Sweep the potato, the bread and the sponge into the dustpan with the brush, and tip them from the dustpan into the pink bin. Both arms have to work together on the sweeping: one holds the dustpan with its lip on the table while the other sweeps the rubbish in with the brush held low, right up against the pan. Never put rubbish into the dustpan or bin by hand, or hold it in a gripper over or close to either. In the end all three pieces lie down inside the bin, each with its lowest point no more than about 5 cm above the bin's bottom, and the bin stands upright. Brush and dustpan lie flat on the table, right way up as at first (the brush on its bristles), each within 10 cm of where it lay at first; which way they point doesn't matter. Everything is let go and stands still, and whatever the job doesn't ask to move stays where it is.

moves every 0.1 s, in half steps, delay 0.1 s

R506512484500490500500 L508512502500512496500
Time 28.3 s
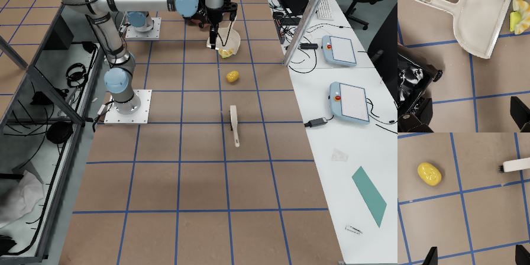C561 R520667462505600496485496401087 L519667591492600496492495400088

R514522468500478500500 L518524504500522490500
R527544436500458502500 L534546508498546482500
R537560410502440502500 L550566511496564474500
R547576387502426502492 L562580513492580468493
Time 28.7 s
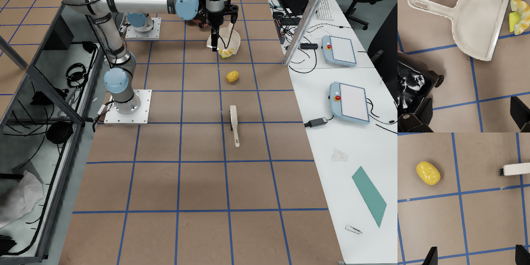C561 R521669458505600496493496400087 L521670592495600496483495402088

R550584371502416504492 L570590515488590464493
R554590363502412504489 L574596515483596462490
R554592359502408504490 L574600515479600462490
R556594357500408504494 L576604515476602464492
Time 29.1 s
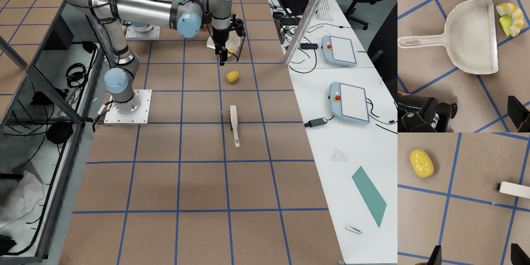C561 R527679444504600498526497404079 L530680593507599491449495414082

R556594357500406502494 L576604515472602466495
R556596357500406502494 L576606515468602470494
R556596357500406502494 L576606517466602472495
R554596357500406504493 L574606517464602478494
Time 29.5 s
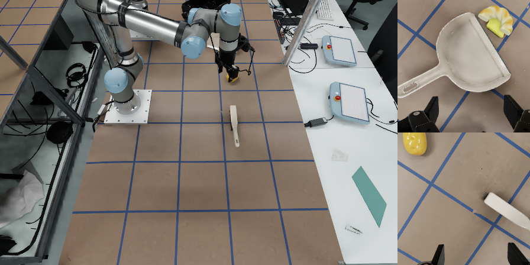C561 R534690426503600500561498421073 L539692595513596475417496444075

R554596355500406504494 L574604517460602481494
R556594355498406504493 L574604517458602487493
R558594355498406502493 L574604517456602491494
R556592357498408502494 L572602517456598495493
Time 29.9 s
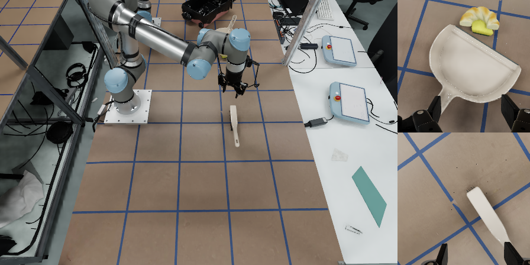C561 R541702409501600501587499450067 L547705597505590456401497484070

R556590361498410502494 L570600515458596499494
R546576381498424502500 L558584513464580502500
R539564399498438502500 L548570511470568504500
R527544432498458502500 L532548508478546504500
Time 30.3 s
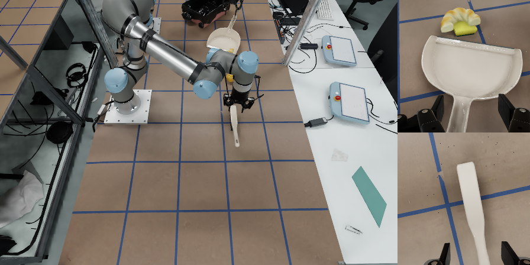C561 R547712393500600501599500485061 L556716599485581443403499524064

R517526456498474500500 L518530504486528502500
R510514476500486500500 L510518502492516502500
R506506488500492500500 L504510500496508500500
R502502494 L502506500
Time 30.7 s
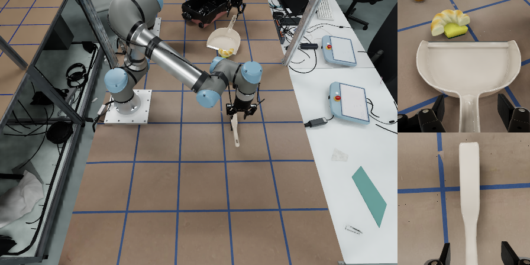C561 R549717387500600500600500499061 L559721599476577441407500538064

R502500496
hold
hold
hold
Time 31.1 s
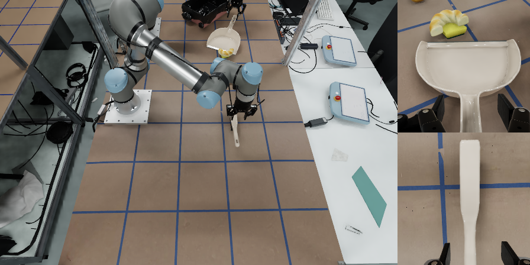C561 R550717386500600500600500500061 L559721599475576441408500539064

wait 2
R500512498 L500506498
R498524494 L498514498
R498534490 L498522496
R498534490 L498524496
R498538488500502500493 L498526496500500500495
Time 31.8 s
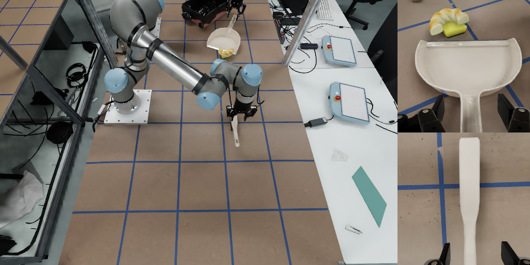C561 R550719386500600500600500500061 L559723599475577441408500539064

R498540486500502500493 L498528496500500500495
R498544484500502500493 L498530496500500500495
R496546484 L498532496
R496548484 L498534496
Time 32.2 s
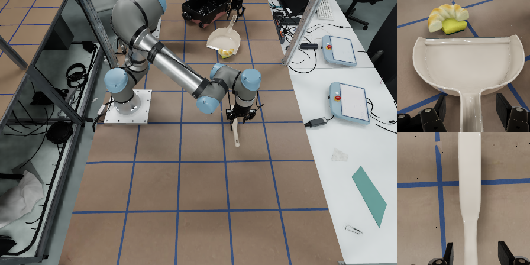C561 R550723384500600500600500499054 L559726599475577441408500539060

R496548484 L498534496
R496544486 L498532496
R498542488500500500495 L500530498
R498540490500500500495 L500528498
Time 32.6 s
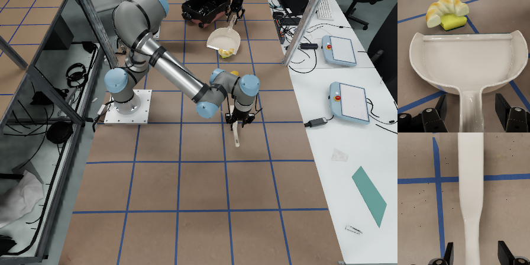C561 R549729382500600500600500499054 L559730598475577441408500539059

R498536492500500500495 L500524498
R498534494 L500522498
R498532494 L498520498
R498528496 L498520498
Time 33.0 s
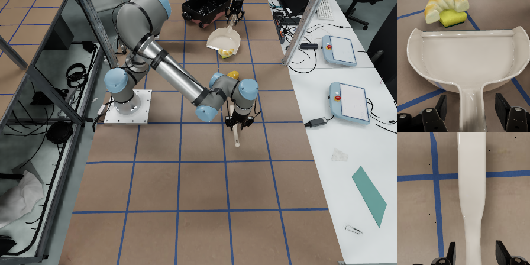C561 R549733381500600500600500499049 L559733598475577441408500539059

R498526496 L498518498
R498524496 L500516498
R498522498 L500514498
R498520498 L500512498
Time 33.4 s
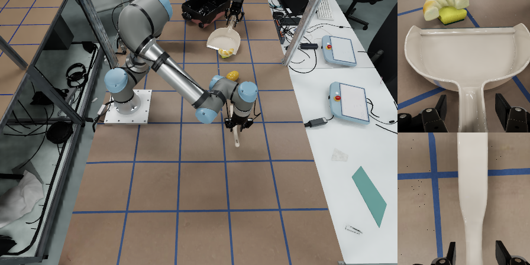C561 R549736380500600500600500499049 L559735598475577441408500539059

R498516498 L500510498
R498514498 L500510500500500500494
R500514500 L500508500500500500494
R500512500 L500508500500500502494
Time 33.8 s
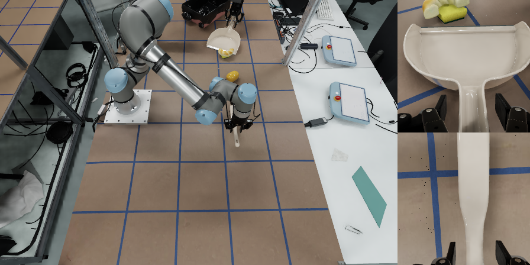C561 R549738380500600500600500499049 L559736598475577441408500539059

R500512500 L498508500
R498512500 L498508500
R498512502 L500506500
R498512502 L500506500
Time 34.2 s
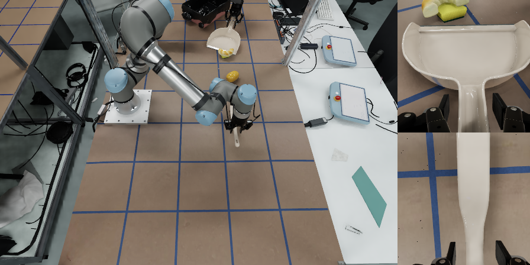C561 R549739380500600500600500499049 L559737598475577441408500539053

R498510502 L500506500
R498510500 L500506500
R500510500 L500506500
R500510500 L500506500
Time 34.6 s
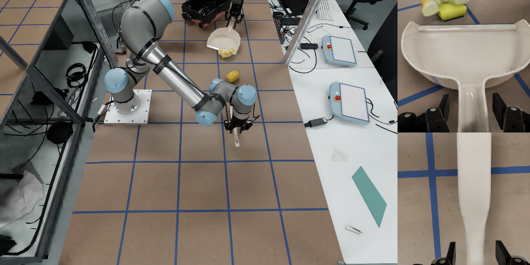C561 R549740380500600500600500499049 L559738598474577441408500539053

R500510500 L500508500
R498510500 L500508500
R498510502 L498508500
R498508502500500500460 L498506500500500500460
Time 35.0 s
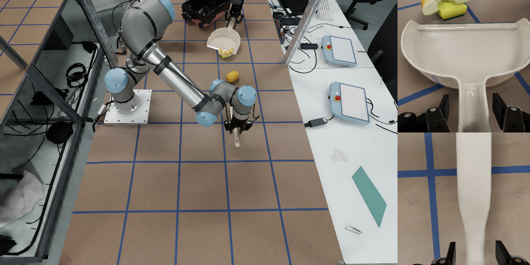C561 R549741380500600500600500499049 L559738598475577441408500539053

R498506502500500500460 L498504500500500500460
R498504502500500500460 L498504500500500500460
R500504500 L500502500
R500502500500500500467 L500502500500500500460
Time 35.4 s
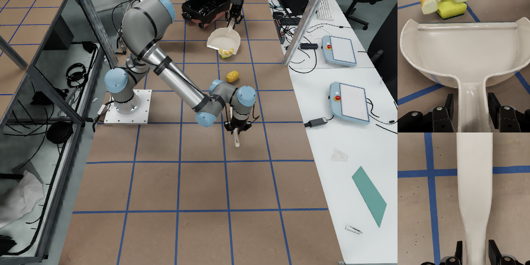C561 R549742380500600500600500499028 L559739598475577441408500539037

R500502500500500500478 L500500500500500500470
R500502500500500500478 L500500500500500500470
R500502500500500500478 L500500500500500500470
hold
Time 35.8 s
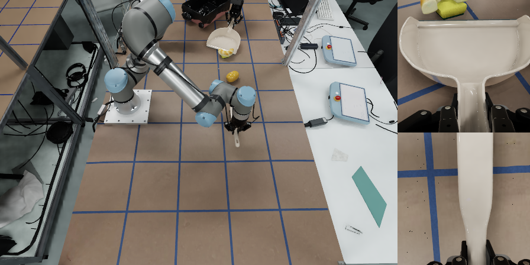C561 R549742380500600500600500499022 L559739598475577441408500539030

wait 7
R494478512500504500490 L500498500
R488456524500510500490 L500496502
R469434568500528500490 L502494504
R453414609500544500490 L502492506
R436414649500560500490 L504488508500498500490
R424418677500572500490 L506484510
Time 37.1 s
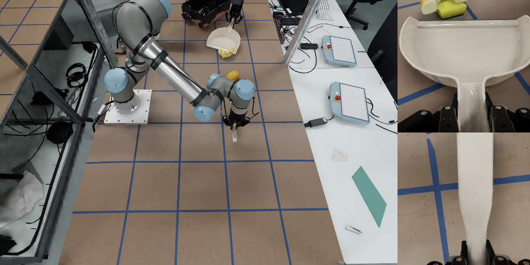C561 R546736387500600500599500489022 L559739598474577441408500539030

R421428697500578500490 L508482514500494498490
R419438709500582500490 L508478514500492498490
R421450717500582500490 L510476516502490498490
R421458721500582500490 L510474516502488498490
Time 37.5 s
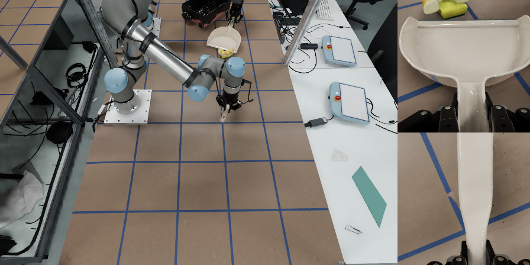C561 R537727410500600500591500459022 L559737599475577441407500538030

R425470725498580500490 L510476516502486498490
R429478727498580500490 L510476514502484498490
R435486729498580500490 L508478512502484498490
R439492731500578500490 L508480510502482498490
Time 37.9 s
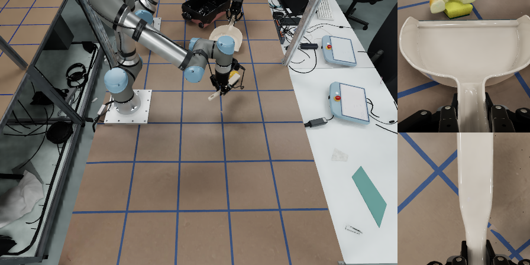C561 R529724437500600500572500431022 L560735601479577440406500533030

R445496731500578500490 L506484508502484498490
R449498733500578500490 L506486506502484498490
R455498735500578498490 L506488504502486498490
R461500737500576498490 L506488504502486498490
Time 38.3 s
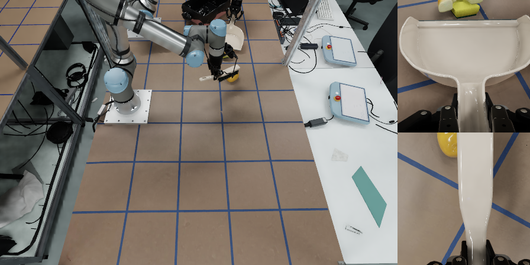C561 R522723465499600500546500411022 L561734602483578439404500527030

R469500736500576498490 L506490504502488498490
R473500738500576500490 L504490504502488498490
R479500734500574500490 L504490502502490498490
R483502730500572500490 L504490502502492498490
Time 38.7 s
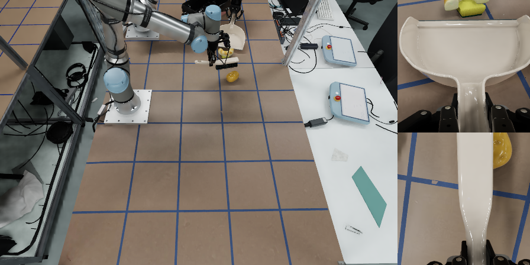C561 R518724493500600500516500401022 L561733602486578439402500522030

R489502694500562500490 L504490502502494500490
R492500662498550500490 L502492502
R495500608498534500490 L502492502
R497498568500520500490 L502494502
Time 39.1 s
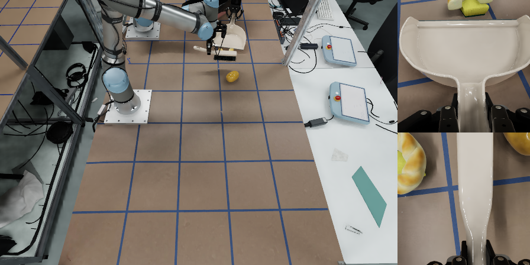C561 R516724517500600500489500401022 L561733602488579439402500519030

R498498536500512500490 L502494502
R500498518 L502494502
R500496508 L502496502
R502496504
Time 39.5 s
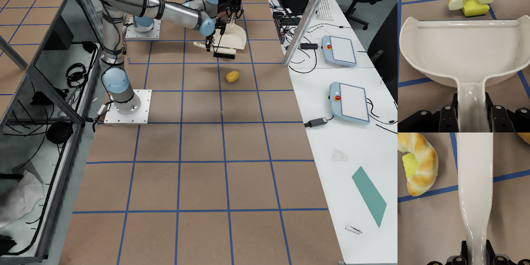C561 R516724523500600500482500402022 L561733602488579439402499519030

R502496502
hold
hold
hold
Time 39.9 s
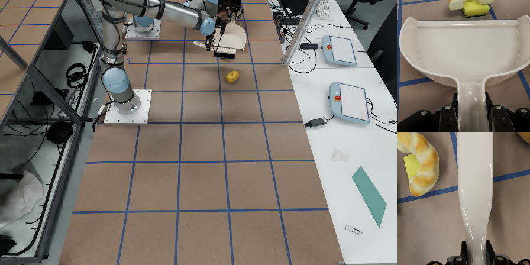C561 R516724524500600500482500402022 L562732602488579440402500518030

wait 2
R500514500 L498506496
R500524502 L496510492502500500490
R500536502 L496514488504500500490
R500546502 L494520484506500500490
R498538502 L494516484
R498540506 L496514486
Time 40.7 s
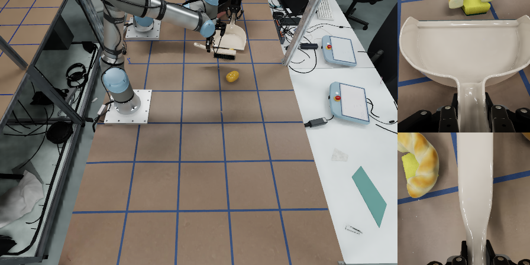C561 R516727524500600500482500402022 L561734602489580441402500518030

R500540508 L496512488504500500490
R500544510 L496512488
R500548510 L496512488504500500490
R500550512 L496512488
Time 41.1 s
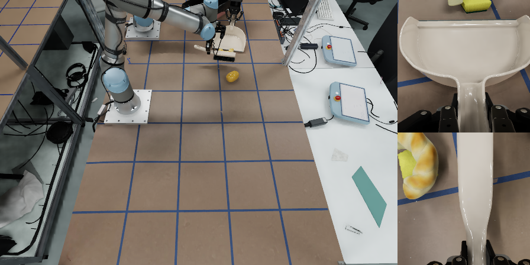C561 R516732525500600500482500402022 L561735600489581442402500518030

R500550512 L496512488504500500490
R500540510 L496508490
R502530518 L496506492
R502522528 L496504494
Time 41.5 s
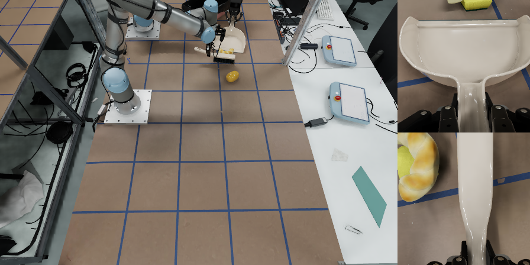C561 R517737526500600500482500402022 L561736599489582443402500518030

R504516536 L498504496
R509510544 L498502496
R509510546 L498502496
R507508542 L498502496
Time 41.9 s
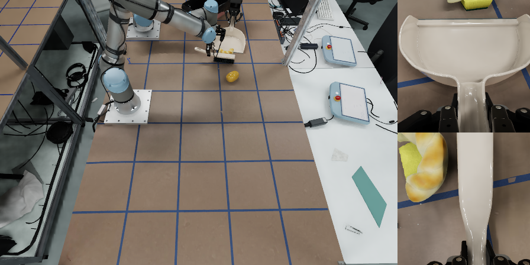C561 R517739530500600500482500402022 L561737599489582444402500518030

R507506542
R507504544
R509502546
R509502548
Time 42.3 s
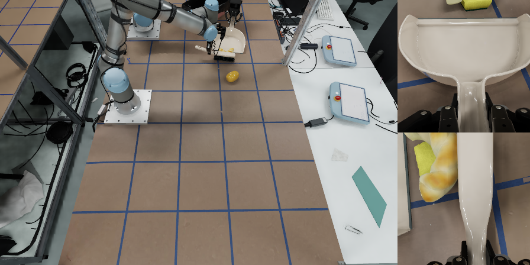C561 R518740535500600500482500402022 L560737599489582444402499518030

R509502548
R509502542
R507500542
R507500544
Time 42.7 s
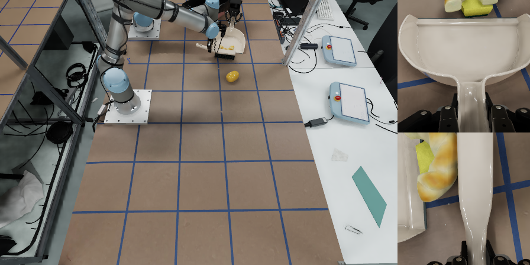C561 R519740541500600500482500402022 L560737599489582444402499518030

R509500546
R509500548
R509500546
R507500542 L500500502
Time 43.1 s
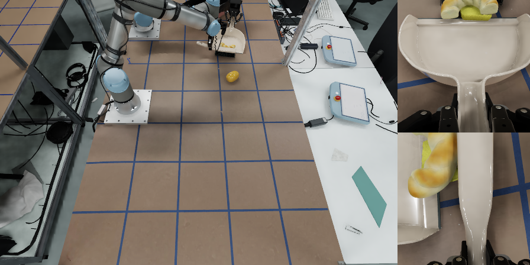C561 R520740546500600500482500402022 L560737599489582444402499518030

R507500538
R506498536
R506496532
R504496530
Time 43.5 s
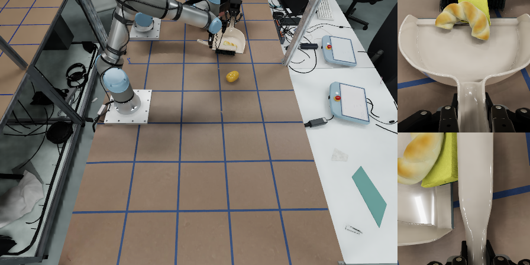C561 R521740551500600500482500402022 L560737599489582444402499518030

R504494528 L500502500
R504496526
R504496524
R504496522
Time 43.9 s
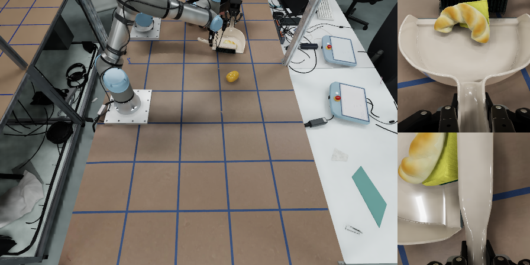C561 R522739554500600500482500402022 L560737599489582444402499518030

R502498516
R502498514
R502498512
R502498512
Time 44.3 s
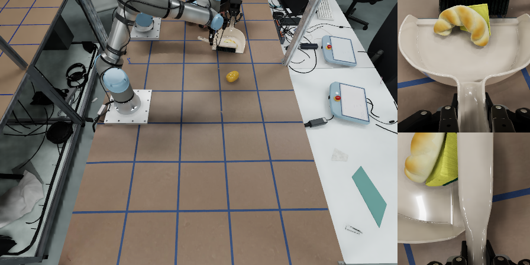C561 R522739556500600500482500402022 L561737599489582444402499518030

R502498512
R502498512
R502498510
R500498510
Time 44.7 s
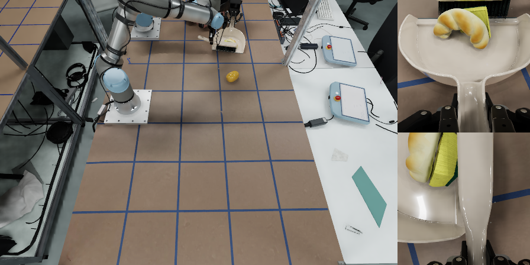C561 R522738558500600500482500402022 L560737599489582444402499518030

R500498510
R500498508
R500500508
R502500508
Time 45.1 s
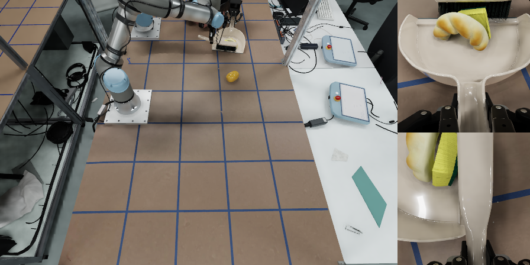C561 R523738559500600500482500402022 L560737599489582444402499518030

R502500508
R502500508
R502498508
R500498508
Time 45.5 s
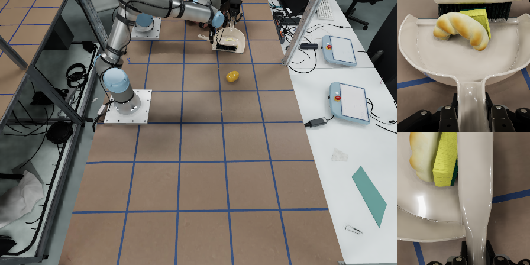C561 R523738560500600500482500402022 L560737599489582444402499518030

R500498508
R500500506
R500500504
hold
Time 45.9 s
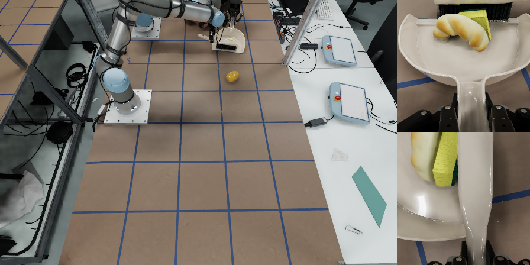C561 R523737561500600500482500402022 L560737599489582444402499518030

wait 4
R498492492
R498484482
R496476474
R496468468
R496464464 L500500498
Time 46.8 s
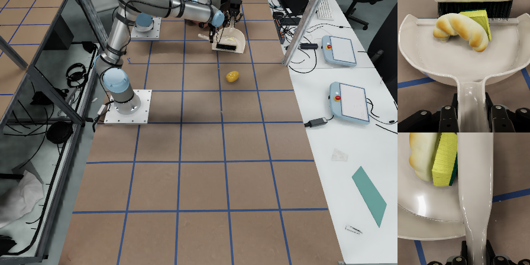C561 R523736560499600500482500402022 L560737599489582444402499518030

R495464462 L500498496498500500490
R495464460 L500498494496500500490
R495466460 L500498492494500500490
R495466460 L500498492492500500490
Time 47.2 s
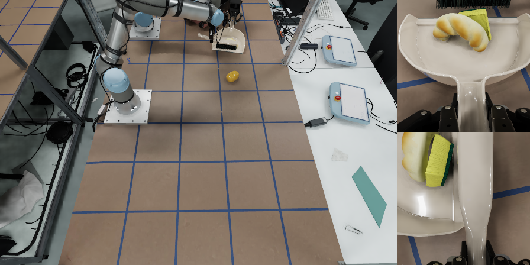C561 R522733555499600500482500402022 L560737598489582443402499518030

R495466460 L498498492492500500490
R495466460500498500490 L498498492492498500490
R495468462 L498498494494498502490
R495472460 L498498488494498502490
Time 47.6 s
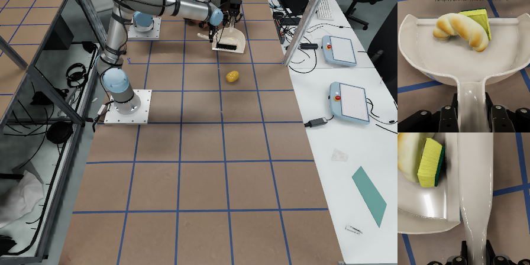C561 R522729551499600500482500402022 L560737597489580441402500519030

R497476458 L496498484494498502490
R499480454500498498490 L496498480494496502490
R501482452 L496498476494496500490
R501482452500496498490 L494498472494496500490
